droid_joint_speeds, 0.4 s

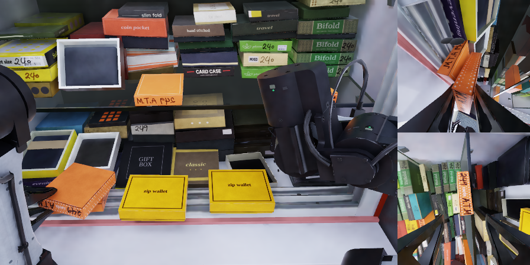R joints 55 40 33 -15 68 111, 240 -160 262, 96 -24 -14, -13 5 -99, 75. L joints 75 79 29 -67 64 28, 174 294 92, 81 -43 -39, 36 -16 92, 34. Camera -228 -9 495, 85 3 -52, 4 -100 -1

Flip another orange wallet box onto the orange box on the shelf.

[0.01, 0.00, 0.00, -0.01, 0.01, 0.01, 0.23, 0.01, -0.30, 0.35, -0.81, 0.01, 0.03, 0.88]
